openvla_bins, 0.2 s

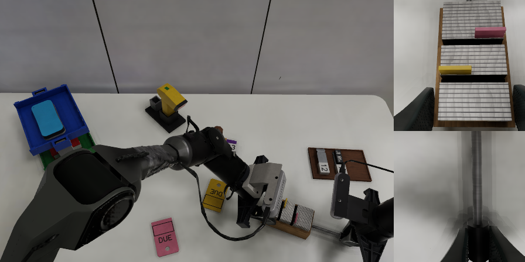R 318 223 667, -16 53 83, 34 -76 55, 13. L 165 165 687, 66 62 42, -35 75 -56, 56. Camera 688, 0 -59 -80

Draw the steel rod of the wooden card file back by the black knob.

128 128 128 128 128 128 0 128 128 128 128 128 128 40
